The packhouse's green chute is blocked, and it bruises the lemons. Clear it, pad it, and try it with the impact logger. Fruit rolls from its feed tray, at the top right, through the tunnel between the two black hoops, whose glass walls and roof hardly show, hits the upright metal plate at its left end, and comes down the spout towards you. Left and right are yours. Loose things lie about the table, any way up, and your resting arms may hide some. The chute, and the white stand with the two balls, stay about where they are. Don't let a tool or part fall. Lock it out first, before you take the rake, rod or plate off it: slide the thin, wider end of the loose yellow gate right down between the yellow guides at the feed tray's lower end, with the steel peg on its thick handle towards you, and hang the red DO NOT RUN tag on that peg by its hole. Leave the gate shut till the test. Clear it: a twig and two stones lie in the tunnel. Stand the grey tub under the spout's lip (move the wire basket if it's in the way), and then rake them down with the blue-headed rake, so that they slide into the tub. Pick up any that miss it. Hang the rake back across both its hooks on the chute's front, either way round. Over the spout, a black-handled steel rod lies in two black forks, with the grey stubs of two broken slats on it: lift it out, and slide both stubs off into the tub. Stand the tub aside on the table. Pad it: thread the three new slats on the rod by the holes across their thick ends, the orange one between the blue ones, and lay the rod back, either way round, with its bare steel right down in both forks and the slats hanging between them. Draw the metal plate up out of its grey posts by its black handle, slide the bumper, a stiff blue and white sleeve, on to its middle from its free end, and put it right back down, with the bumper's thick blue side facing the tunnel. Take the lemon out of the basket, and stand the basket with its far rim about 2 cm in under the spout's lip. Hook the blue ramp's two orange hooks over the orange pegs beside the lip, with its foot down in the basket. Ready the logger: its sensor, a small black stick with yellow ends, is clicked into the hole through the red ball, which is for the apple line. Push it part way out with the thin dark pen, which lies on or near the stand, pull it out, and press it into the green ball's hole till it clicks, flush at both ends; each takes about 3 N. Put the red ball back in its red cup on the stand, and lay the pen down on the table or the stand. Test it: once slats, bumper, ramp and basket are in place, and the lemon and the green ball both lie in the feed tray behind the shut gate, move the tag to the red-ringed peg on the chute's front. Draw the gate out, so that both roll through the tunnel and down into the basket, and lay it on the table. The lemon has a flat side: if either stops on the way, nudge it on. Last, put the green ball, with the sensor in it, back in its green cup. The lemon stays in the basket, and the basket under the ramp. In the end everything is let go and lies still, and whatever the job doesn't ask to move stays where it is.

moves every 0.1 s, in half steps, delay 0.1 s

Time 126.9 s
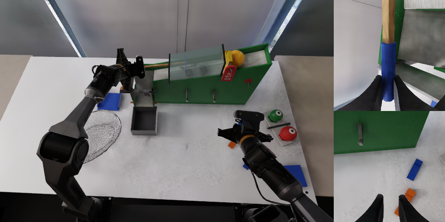C563 R558667322510573568599501484018 L459667384514569571511570430014

L576506501501500484490
L577506507501504486490
L577502513501506488490
L577494517501510490490
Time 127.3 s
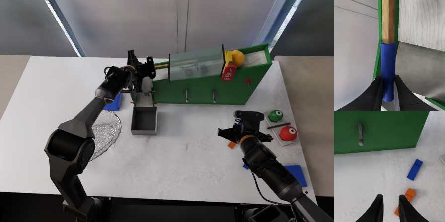C563 R558667322510573568599501484018 L470668385520567571514570430014

L575488520502512492490
L571488514500512494490
L567492510498510498490
L562494506498508498490
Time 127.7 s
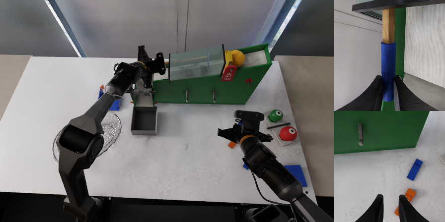C563 R558667322510573568599501484018 L481666389527565571513570430014

L562496504496508498490
L544496501498504504490
L528498498498502508490
L512498495499500514490
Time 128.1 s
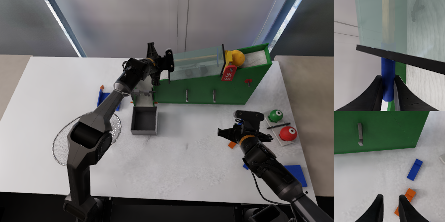C563 R558667322510573568599501484018 L489665390529566570511570429014

L502498498501500520490
L498498496501498522490
L498498496501498522490
L498498496501498522490
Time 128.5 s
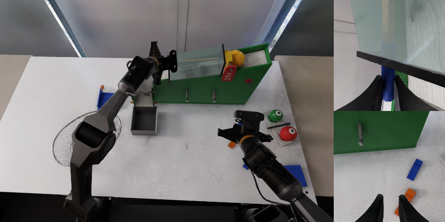C563 R558667322510573568599501484018 L489664390522567570504572430014

L498498496501498522490
L498500496501498514490
L500500496500498508490
L472500494500496508490
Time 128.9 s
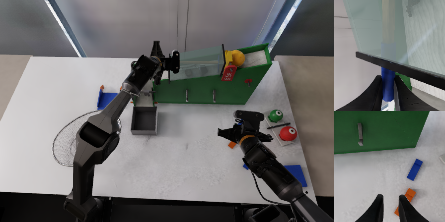C563 R558667322510573568599501484018 L488663390516569571498572431014

L441500491501494510490
L449500493500494508490
L438496496503494510490
L430496494503494512490
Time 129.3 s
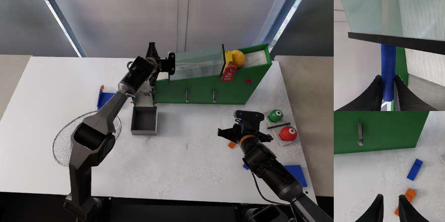C563 R558667322510573568599501484018 L481664388512570571497572430014

L419494489503494514490
L413494491503494516490
L411492491503494518490
L413492491503494518490
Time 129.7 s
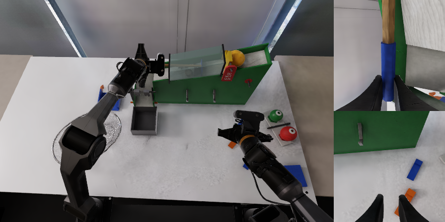C563 R558667322510573568599501484018 L468663387505570571495571430014

L413492493503496518490
L414492495503496518490
L414490497503498520490
L414488499501500520490
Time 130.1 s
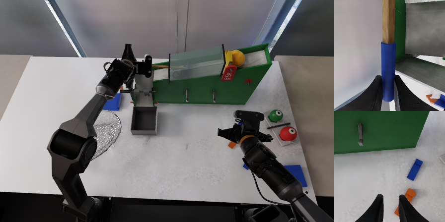C563 R558667322510573568599501484018 L454662386497569572491571431014

L414488501501500522490
L414488501501500522490
L418488501501500522490
L420488501501502522490
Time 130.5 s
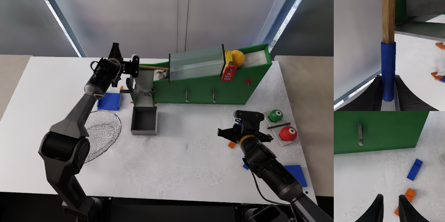C563 R558667322510573568599501484018 L439660387488568572483570431014

L446490499501502516490
L452490499501502516490
L454492499501502516490
L456492499501502516490
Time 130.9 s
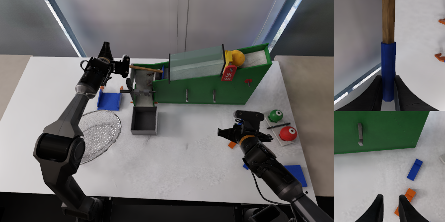C563 R558667322510573568599501484018 L432659387485567572478569431014

L464494498501500512490
L470494498500500504490
L474496498500502496490
L476496497500502492490
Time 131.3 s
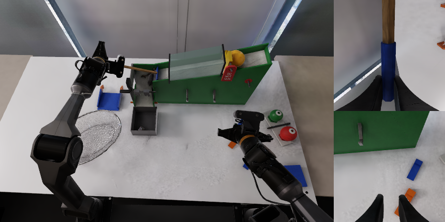C563 R558667322510573568599501484018 L425658387483567573477569431014

L480496497500502492490
L488498497500500494490
L490498497501502484490
L490496499500502474490
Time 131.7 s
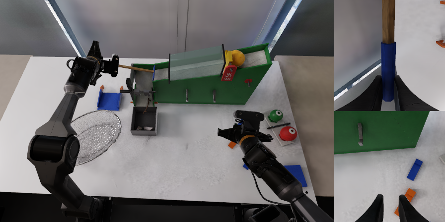C563 R558667322510573568599501484018 L423658387486568572480569431014

L488496499500502470490
L494496498501500480490
L500492500501500490490
L502490500
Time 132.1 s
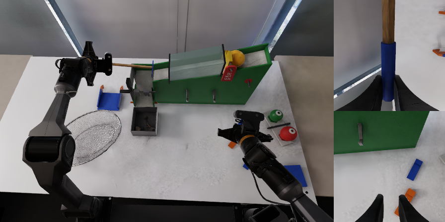C563 R558667322510573568599501484018 L421659387495570571489571430014

L504490500
L504490500
L504492500
L502492500
